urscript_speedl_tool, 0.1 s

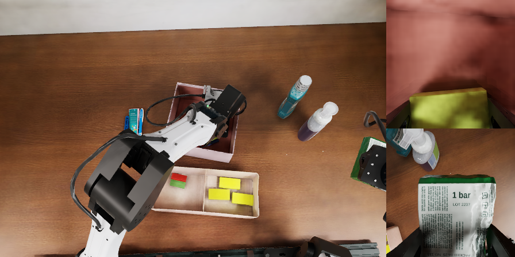R 349 519 134, 18 89 43, 92 0 -39, 49. L 41 773 326, -1 91 41, 99 5 -9, 59. Camera 794, -1 93 37, 100 1 0

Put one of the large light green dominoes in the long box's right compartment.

speedl(in_tool([0.000, 0.000, 0.000, 0.00, 0.00, 0.00]), a=5) # right
rq_move(159) # right
speedl(in_tool([-0.069, 0.025, -0.201, 0.06, -0.36, 0.00]), a=5) # left
rq_move(139) # left
